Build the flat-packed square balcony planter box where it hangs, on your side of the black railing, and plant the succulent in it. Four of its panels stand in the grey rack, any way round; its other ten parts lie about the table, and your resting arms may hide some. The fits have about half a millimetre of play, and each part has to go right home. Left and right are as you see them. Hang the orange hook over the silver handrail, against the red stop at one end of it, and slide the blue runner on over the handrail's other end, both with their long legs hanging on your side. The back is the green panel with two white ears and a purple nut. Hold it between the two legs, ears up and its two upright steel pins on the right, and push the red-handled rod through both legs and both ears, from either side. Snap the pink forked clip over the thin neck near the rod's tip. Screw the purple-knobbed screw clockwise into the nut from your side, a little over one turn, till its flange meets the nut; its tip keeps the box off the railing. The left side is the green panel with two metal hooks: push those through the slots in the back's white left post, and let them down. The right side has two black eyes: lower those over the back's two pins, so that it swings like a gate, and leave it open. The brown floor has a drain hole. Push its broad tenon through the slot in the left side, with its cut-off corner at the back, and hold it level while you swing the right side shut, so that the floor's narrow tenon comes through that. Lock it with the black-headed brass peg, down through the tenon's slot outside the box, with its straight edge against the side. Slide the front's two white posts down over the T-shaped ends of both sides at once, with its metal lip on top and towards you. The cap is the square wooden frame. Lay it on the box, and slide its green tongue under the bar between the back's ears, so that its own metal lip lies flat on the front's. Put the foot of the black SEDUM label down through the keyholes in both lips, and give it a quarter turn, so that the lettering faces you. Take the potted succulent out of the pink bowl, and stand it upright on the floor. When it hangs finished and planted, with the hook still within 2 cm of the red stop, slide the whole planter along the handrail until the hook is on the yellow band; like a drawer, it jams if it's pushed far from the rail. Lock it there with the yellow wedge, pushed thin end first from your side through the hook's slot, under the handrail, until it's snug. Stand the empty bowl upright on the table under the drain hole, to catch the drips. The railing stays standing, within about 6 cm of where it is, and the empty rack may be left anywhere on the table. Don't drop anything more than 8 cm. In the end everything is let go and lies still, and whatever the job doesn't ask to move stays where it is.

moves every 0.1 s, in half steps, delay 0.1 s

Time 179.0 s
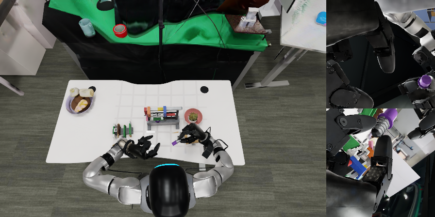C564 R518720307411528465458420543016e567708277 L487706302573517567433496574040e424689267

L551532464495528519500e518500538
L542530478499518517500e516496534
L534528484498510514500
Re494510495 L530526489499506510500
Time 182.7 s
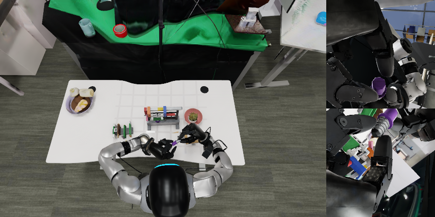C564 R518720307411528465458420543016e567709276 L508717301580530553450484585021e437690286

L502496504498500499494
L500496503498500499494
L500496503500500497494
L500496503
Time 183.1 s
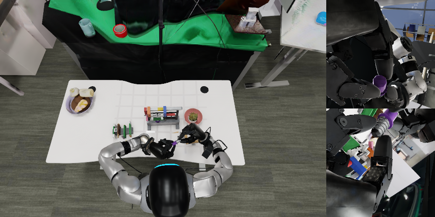C564 R518720307411528465458420543016e567709276 L508717302579530553449484585016e437690286

hold
hold
hold
hold
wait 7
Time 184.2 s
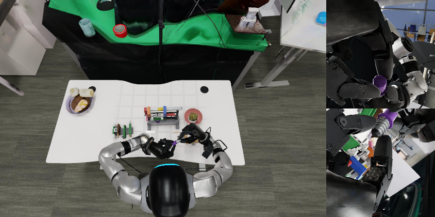C564 R518720307410528465458420543016e567709276 L508717302580529553449484585016e437690286

R500500500501498498515
R500500500501498498515
R501502498500498500511
R501502498500500500508
R500502500500500500507
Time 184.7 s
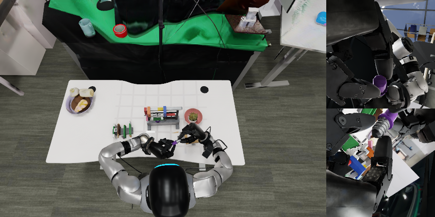C564 R518719307411528465458420543020e567709277 L508716302580529553449484585016e437690286

R500502500500500500506
R500502500500500500505
R500502500500500500505
R500500500500500500505
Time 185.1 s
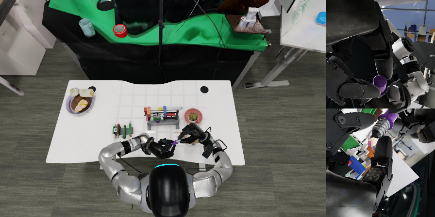C564 R518720307411528465458420543021e566709277 L508716302580529553449484585016e437690286

R500500500500500500505
R506498502500500500505
R515494504
R522492508
R524490509
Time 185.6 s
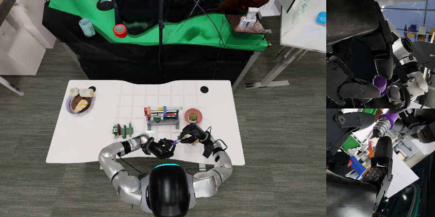C564 R519720307411529464457420542021e566709277 L508717302580529553449484585016e437690286

R521490510
R519490508
R515492507
R515492507e499504494
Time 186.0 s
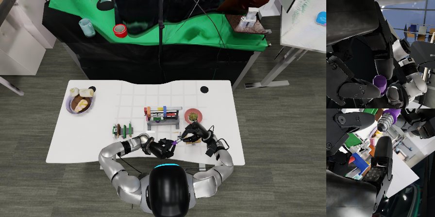C564 R522718308411529464457420543021e567707279 L508717302580529553449484585016e437690286

R516492506e499506494
R519488511
R512490507
R508494506
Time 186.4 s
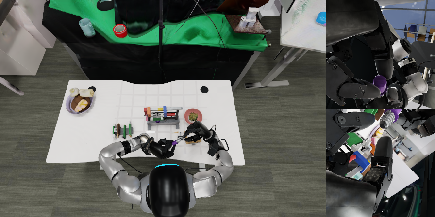C564 R524718309411528464457420543021e567708278 L508717302580529553449484585016e437690286

R505496504
R503496503
R503496503
R503496503
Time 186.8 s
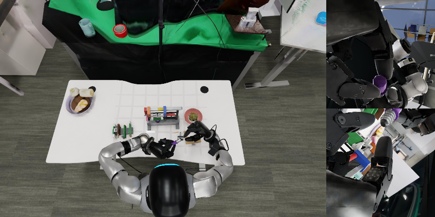C564 R525718309411528464458420543021e567707279 L508717302580529553449484585016e437690286

R502496501
hold
hold
hold
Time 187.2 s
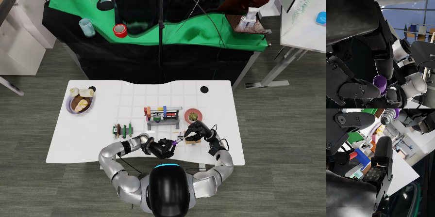C564 R525717309411528465458420543021e567707279 L508717302580529553449484585016e437690286

hold
R505502504497502497500 L499506504499496502490
R508502509494504495500 L498510509499492502490
R520502519486510491500 L492522522496480502490
R528502529478514489500 L486534533493472502490
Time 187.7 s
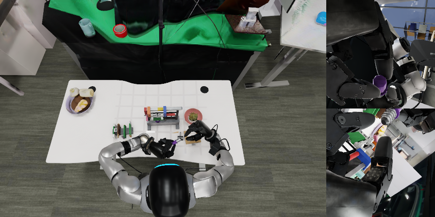C564 R526717310411529466457422545022e568706278 L508717303578529555447484583016e437691285

R533498541469518490500 L479548540493462502490
R533496548464520493500 L475552542493458505490e504516495
R526492553460520498500e511486496 L473556542493454505490e505516497
R521490556459520502500e508488499 L471558538492454504490
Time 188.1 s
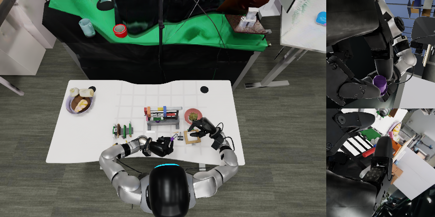C564 R531716316409530470458434562022e571702278 L505724309564533570430486570016e437694284

R509486557458520507500 L471556538493454502490
R505486556457518508500 L469554537493454502490
R495488553457514508500 L469550534493454502490
R490492552455512507500 L469548534493454502490e511522496
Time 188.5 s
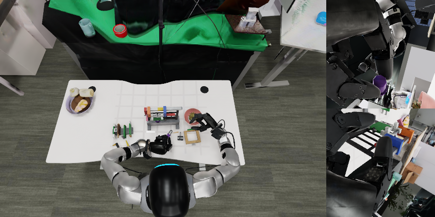C564 R532713325406521473466450580022e572700279 L502733315543537583414488550016e438699282

R486496545455512504500 L466542534493454502490e514518499
R484500541455512501500 L465544533490454502490
R483506533456508497500 L460542529490454502490
R484510528455508494500 L461542528493454502490
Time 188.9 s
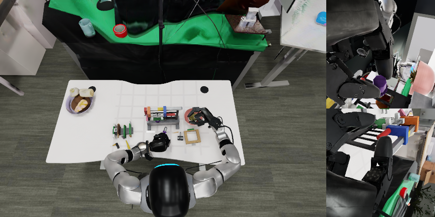C564 R529712332404513475472472592022e572696282 L497740322519541589404489525016e441702281

R489514519456508490500 L461536525495456503490
R491518514456506487500 L464530525496460502490
R496522507457506483500 L470522517496470502490
R503524503460506479500 L480516509497480500490
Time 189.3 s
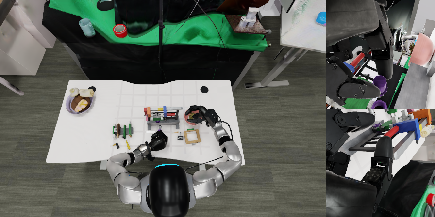C564 R527713336404513475475498597022e572692284 L492745326496544590401488502016e442706279

R509524495461506478500 L489510504499490502490
R511524491462504476500 L496508499e505498507
R508520484462502476500 L497506497e504496508
R505520478462500476500 L498506496
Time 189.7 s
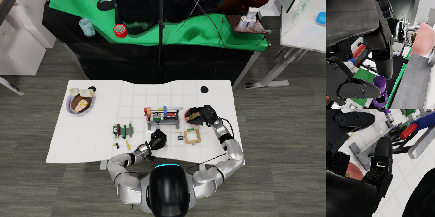C564 R528717335406521474479524595022e573688285 L490746328490544589401488495016e443707279

R493516468463496479500 L499508494
R481510463463492482500 L501506496
R462502455464484483500 L500504497
R449496452465478486500 L500504497
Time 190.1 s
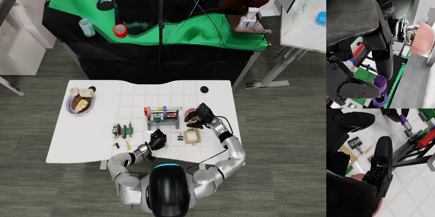C564 R526719330410526466480546587022e572684286 L490747327490545589401488495016e444707280

R443492450471476488500
R448490454476476491500
R457490461482480493500
R468492476488486495500
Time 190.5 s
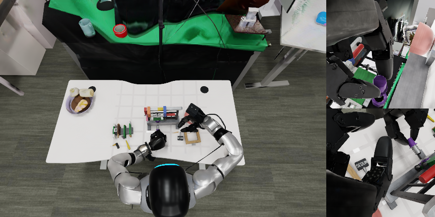C564 R517717321418525449473561575022e570682290 L490747327490545589401488495016e444707280

R475490479493490496500
R480490483494490498500
R479488485494490498500
R482490487497492497500
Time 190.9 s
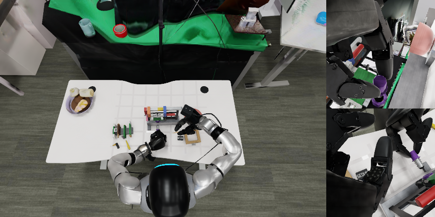C564 R514716317422525442470566569022e568681292 L490747327490545589401488495016e444707280

R483490489497492497500
R486492491498494499500
R487492494498494499500
R486490491498494499500
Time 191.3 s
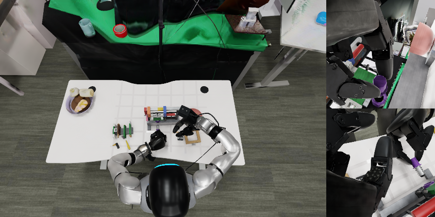C564 R512716315425525439469569566022e567680293 L490747327490545589401488495016e444707280

R485490493498494499500
R490492497e495508503
R494494501
R496492505
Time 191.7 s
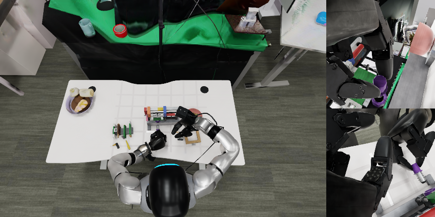C564 R510715313427524436468571563022e566680294 L490747327490545589401488495016e444707280

R496492507
R498494506
R498494506
R499496504
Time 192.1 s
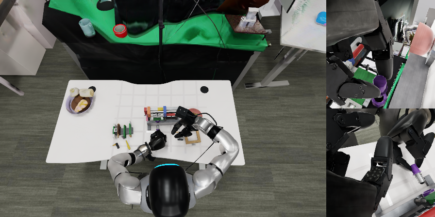C564 R510715313427524436467570563022e566681294 L490747327490545589401488495016e444707280

hold
hold
hold
hold
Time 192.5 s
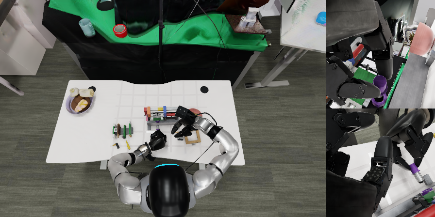C564 R510715314427524436467570564022e566681294 L490747327490545589401488495016e444707280

hold
L499500507
L500500513
L498500514501498498490
L497496519
L498494522506498499490
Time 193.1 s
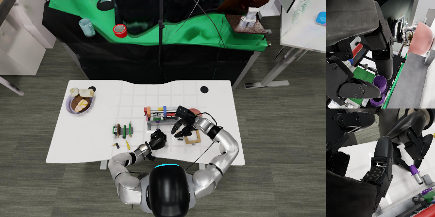C564 R510715314427524436467570564022e566681294 L490748328491545589401488496016e445707280

L499496520
L499496517
L497496510
L498496509
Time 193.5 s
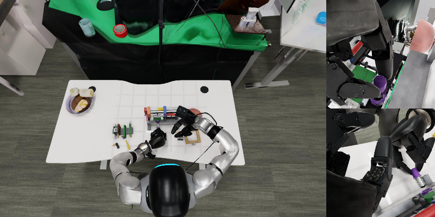C564 R510715314427524436467570564022e566681294 L490748330490543590401488495016e446708280

L499494507
L498496506
L499496504
L499496504
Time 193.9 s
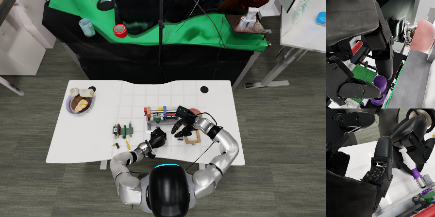C564 R510715314427524436467570564022e566681294 L490748331490543590401488495016e446708280

L499496504
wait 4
L500500503
L501498508
L500498513
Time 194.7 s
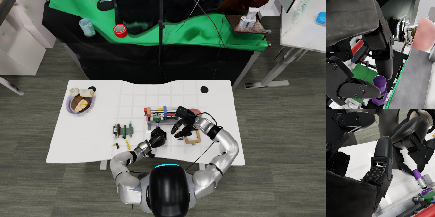C564 R510715314427524436467569564022e566681294 L490747331490543590401488495016e446707281

L500498516
L500498516
L500498518
L500500516
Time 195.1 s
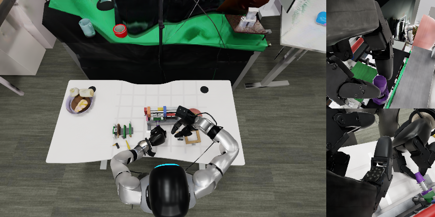C564 R510715314427524436467569564022e566681294 L490747334490543590401488495016e447707282

L499498517
L498498512
L499498507
L500498503
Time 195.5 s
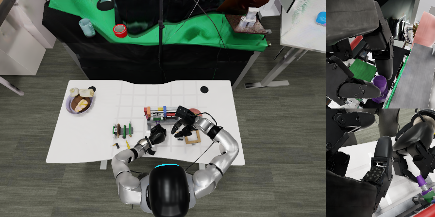C564 R510715314427524436467569564022e566681294 L490747336490543590401488495016e448707282

hold
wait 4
L501500506
L501500508
L501500508502500510490
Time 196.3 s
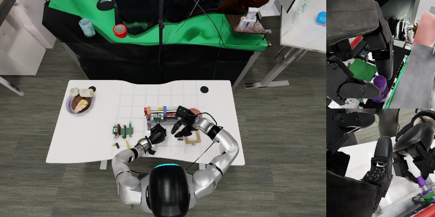C564 R510715314427524436467569564022e566681294 L490747336490543590401488495016e448707283

L499498504505498522490
L500500500507500535490
L500500500509500542490
L500500500511502546490
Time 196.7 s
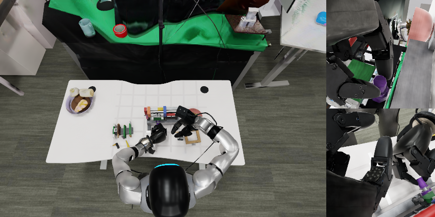C564 R510715314427524436467569564022e566681294 L491747337484540590403475494016e449705284

L500498500511502546490
L500498500511502546490
L500498500511502546490
L500500500511504546490e524466531
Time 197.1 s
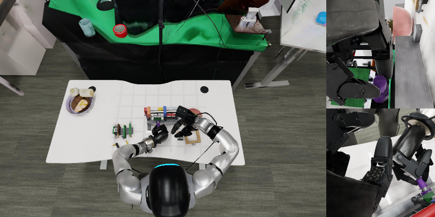C564 R510715314427524436467569564022e566681294 L491748337475529592413451492016e450701288

L497500500510504547490e530464530
L492502501510504547490
L489502501508502546490
L492502501507504548490
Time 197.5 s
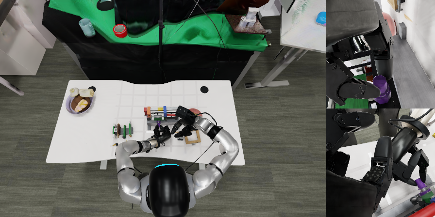C564 R510715314427524436467569564022e566681294 L492749337473517595429430492016e455696293

L492502501509504549490
L492502501509506549490
L492502501507506548490e535480514
L492502501506508549490e537480512
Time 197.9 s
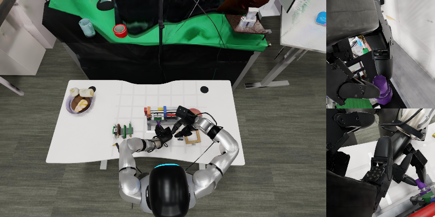C564 R510715314427524436467569564022e566681294 L492750337473506596449414491016e459693295

L489504501504506548490
L489504501503506549490
L490502502503506549490
L487502503502508551490
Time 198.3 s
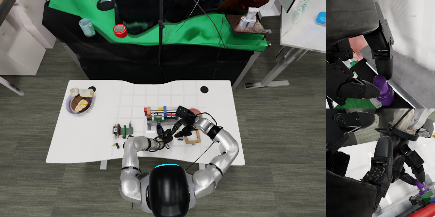C564 R510715314427524436467569564022e566681294 L491750337477497597473404491016e466690297

L487502503501508548490
L487502503500508547490
L488502505501506545490
L488502505499504536490e510508498
